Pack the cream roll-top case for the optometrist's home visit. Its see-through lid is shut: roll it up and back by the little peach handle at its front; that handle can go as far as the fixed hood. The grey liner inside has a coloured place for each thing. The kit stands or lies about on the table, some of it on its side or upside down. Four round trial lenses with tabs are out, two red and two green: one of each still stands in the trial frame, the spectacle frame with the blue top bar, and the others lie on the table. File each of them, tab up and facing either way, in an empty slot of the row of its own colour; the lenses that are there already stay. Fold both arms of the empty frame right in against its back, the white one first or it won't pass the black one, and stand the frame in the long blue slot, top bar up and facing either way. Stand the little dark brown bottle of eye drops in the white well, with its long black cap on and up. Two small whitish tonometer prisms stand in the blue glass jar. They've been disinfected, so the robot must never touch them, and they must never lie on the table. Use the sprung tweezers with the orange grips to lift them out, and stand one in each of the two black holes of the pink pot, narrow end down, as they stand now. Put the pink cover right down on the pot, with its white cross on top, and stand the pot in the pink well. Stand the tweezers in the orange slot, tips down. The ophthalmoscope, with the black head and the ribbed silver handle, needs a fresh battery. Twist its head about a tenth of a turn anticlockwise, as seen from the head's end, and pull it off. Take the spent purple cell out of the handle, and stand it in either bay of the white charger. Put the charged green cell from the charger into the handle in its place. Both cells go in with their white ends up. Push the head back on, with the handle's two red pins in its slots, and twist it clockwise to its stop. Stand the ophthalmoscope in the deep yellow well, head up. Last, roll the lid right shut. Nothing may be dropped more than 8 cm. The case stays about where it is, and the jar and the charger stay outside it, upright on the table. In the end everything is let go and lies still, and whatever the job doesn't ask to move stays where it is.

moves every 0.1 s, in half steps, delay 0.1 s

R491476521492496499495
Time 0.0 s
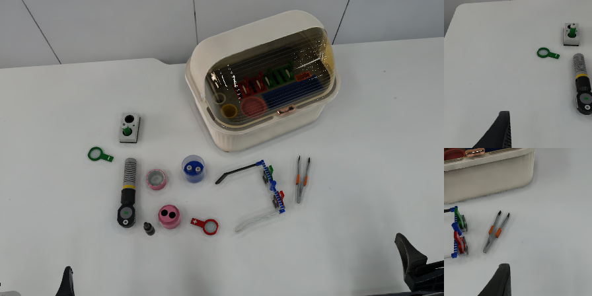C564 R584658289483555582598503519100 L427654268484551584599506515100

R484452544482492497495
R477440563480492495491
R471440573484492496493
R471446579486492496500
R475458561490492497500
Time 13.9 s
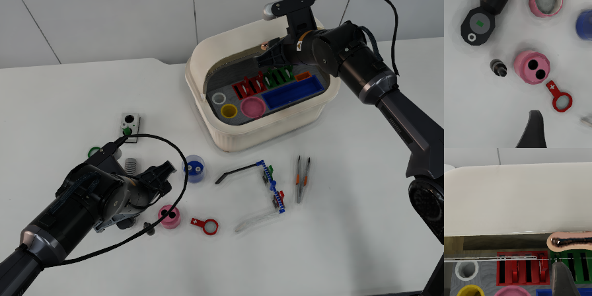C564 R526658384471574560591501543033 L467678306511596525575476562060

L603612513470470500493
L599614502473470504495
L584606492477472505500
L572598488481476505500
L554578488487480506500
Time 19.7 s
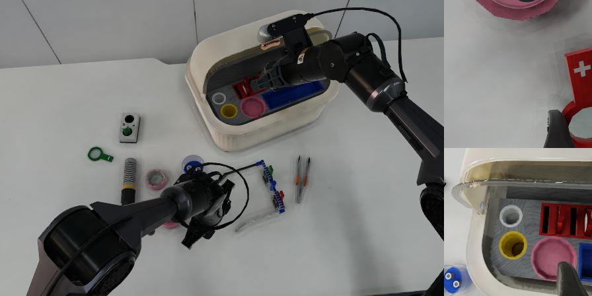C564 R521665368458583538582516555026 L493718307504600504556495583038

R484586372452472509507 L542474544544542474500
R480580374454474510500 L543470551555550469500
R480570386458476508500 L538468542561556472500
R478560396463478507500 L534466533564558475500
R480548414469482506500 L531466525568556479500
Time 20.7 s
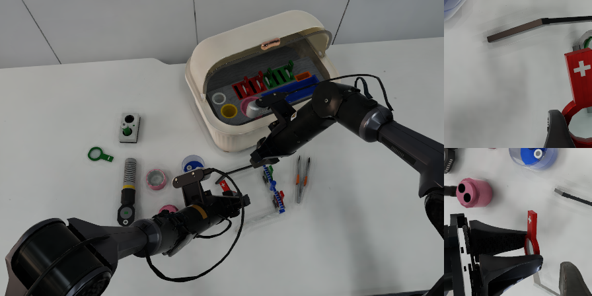C564 R517687333450586489566546559024 L506708318552568552579439501038

R495508493 L548476515550530491500
R497506493 L545476512542524492500
R497506493 L529486506527516496500
R499504496 L520490503515510496500
L514494500507506497500
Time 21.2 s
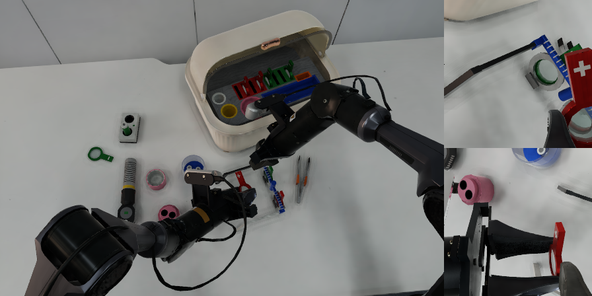C564 R516688332450586487566547559024 L513704321564549559574439471038

L512496500
L510496499
L510496501
L510496501
L506498499
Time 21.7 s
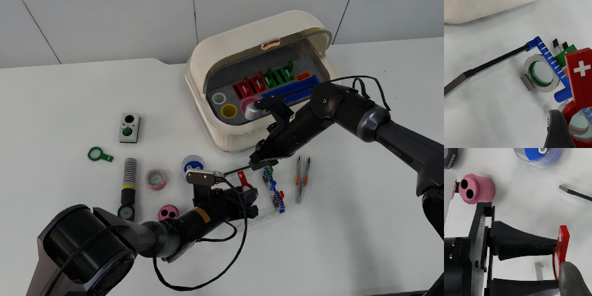C564 R516688331450585486565548559024 L514704321565548559573439468038

L504498499
hold
hold
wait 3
R486518498
R477532495
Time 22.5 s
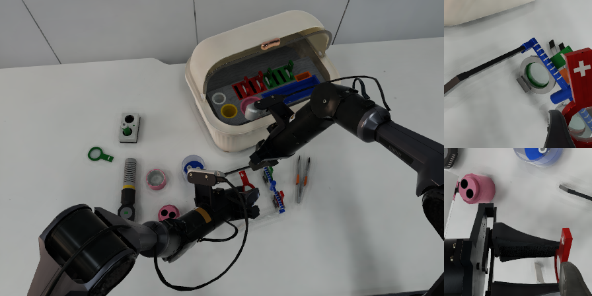C564 R516688331450585486565548559024 L514704321566547559572439468038

R475534494
R474530498
R477524505
R479522505
R483518506
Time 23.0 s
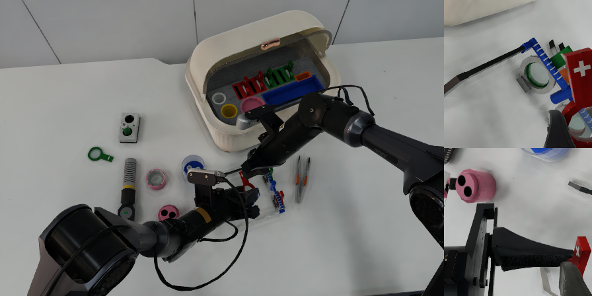C564 R512694329451585484565549558024 L514704321566547559572439468038

R485516506
R487514506
R487514504
R485514504
R487512504
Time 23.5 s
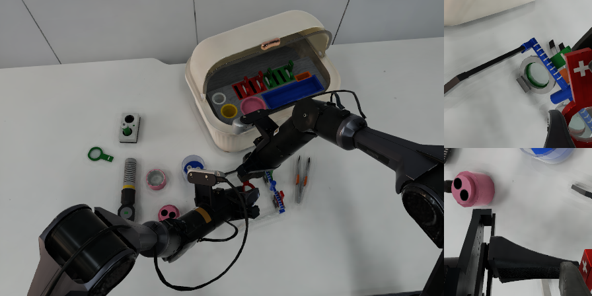C564 R510698328451585484565549558024 L514704321566547559572439468038

R491506507
R493502507
R495500507
R495500507
R495500507
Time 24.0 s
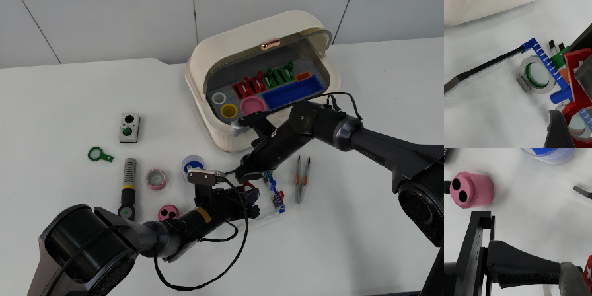C564 R509699328450585484565549558024 L514704321566547559572439468038

R495500505
hold
hold
R500498500500500500506
hold
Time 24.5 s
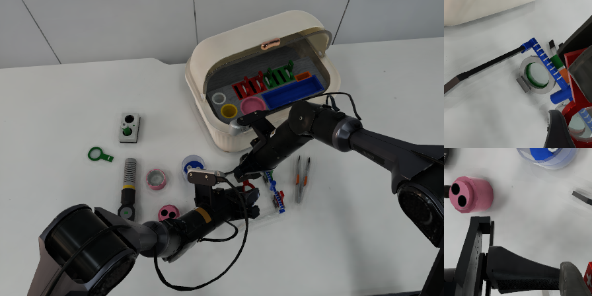C564 R509699329450585486565548559023 L514704321566547559572439468038

R500500500498500500506
hold
R500498500500500500506
hold
R500496502500500500506
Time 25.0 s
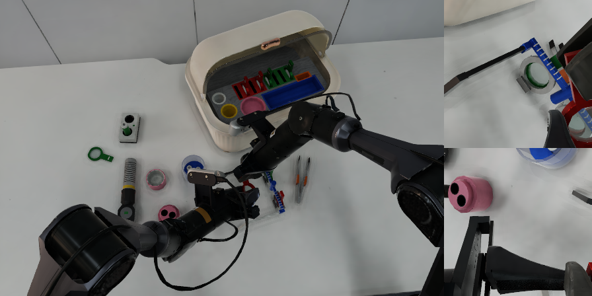C564 R509700329450586485565548559016 L514704321566547559572439468038

hold
R500498502500500500506
hold
R500498502500500500506
hold
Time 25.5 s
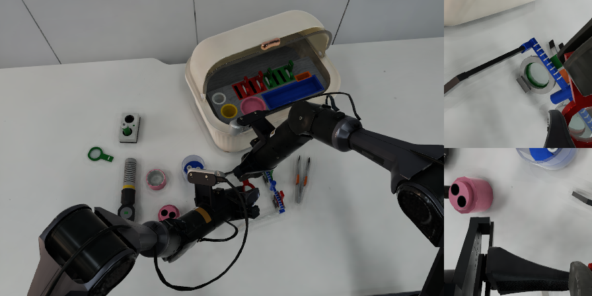C564 R509699329450585486565548559011 L514704321566547559572439468038

R502500500500500500506
hold
R502500498500500500506
hold
hold
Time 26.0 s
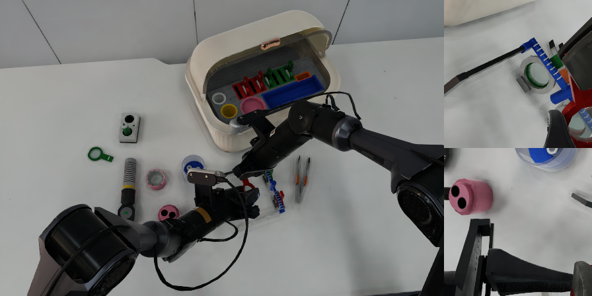C564 R509699330450585486565548559006 L514704321566547559572439468038

hold
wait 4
L500500500500500500514
L500500500500500500514
L500500500500500500508
hold
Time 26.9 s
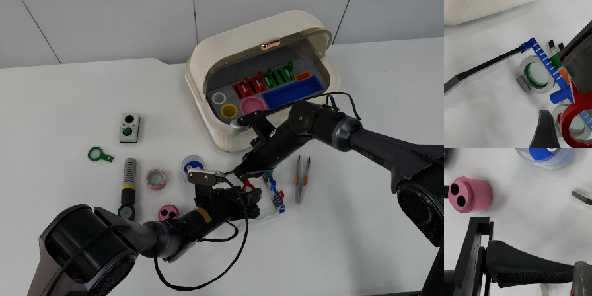C564 R509700329450586485565548558006 L514704321566547559572439468051

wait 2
R490466531515506506500 L482490487
R479434562529510512500 L463478473500498502500
R471402589542514516500 L448462466506498503500
R467384606552518519500 L444452468509500505500
R472376611555522522500 L435428475524502514500
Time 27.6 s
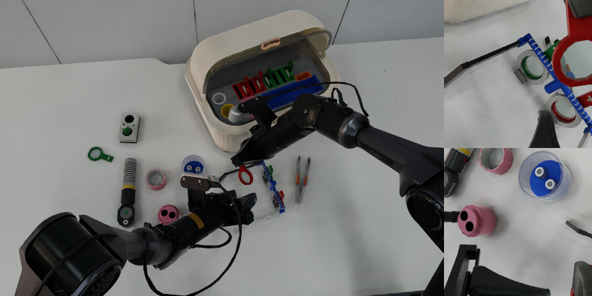C564 R506690337445583499565544562006 L510699317566547559572440467051

R474372609555522522500 L428406478538502519500
R484370611557526522500 L417402470546502529505
R490368612557528522500 L406406464548500533505
R512388615562538521500 L399418457548498535505
R531410620566544519500 L396430453548498535500
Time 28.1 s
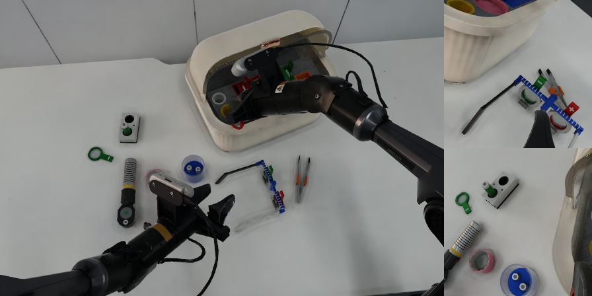C564 R503666359437568538570529565006 L496678311563536569577463449056

R554480603559546508500 L404448450542498534500
R571546583551546499500 L412464451538496532500
R567582556539536495500 L429482460529496526500
R559594543534530491500 L440492467521496521500
R542572530529520496500 L462500481510496514500
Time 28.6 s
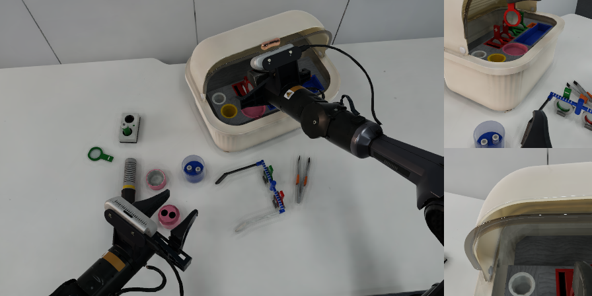C564 R514669375452546575586510550006 L480666302557526578581495442057

R531546525531514498500 L477506489503498508500
R516516518524508501500 L488510496
R506500513516504502500 L490510499
R501494510508502503500 L492510497
R499496508 L492510497
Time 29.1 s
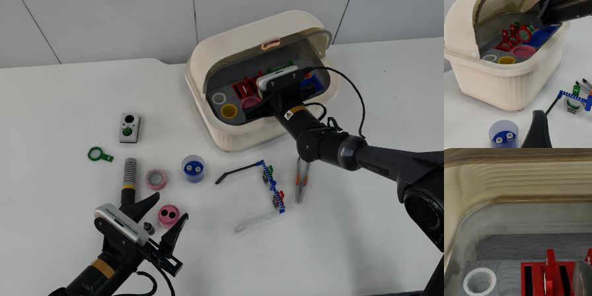C564 R519678378459536584590501544006 L476665301556525579582501442057

R499498506 L494510497
R499498506 L496506499
R499498506
R501498504
R501498504
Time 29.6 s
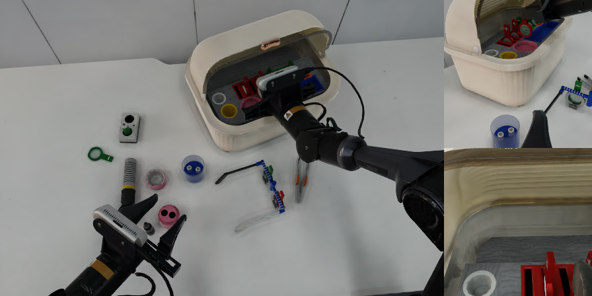C564 R519678378459535584590501544006 L476666300555526579582500443057

R502496502
R500498502
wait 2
R494500513
R488502527
R485504534
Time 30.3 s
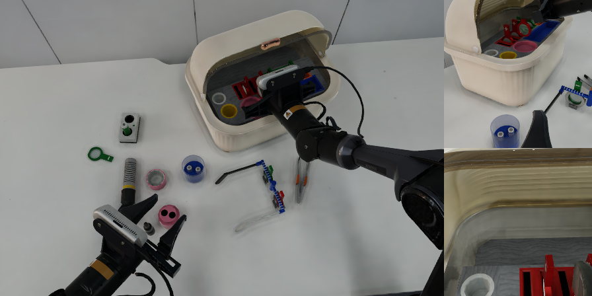C564 R519678380459534584590501543006 L476666300555526579582501443057

R485508534
R489510521
R490512517
R490510515
R490510517
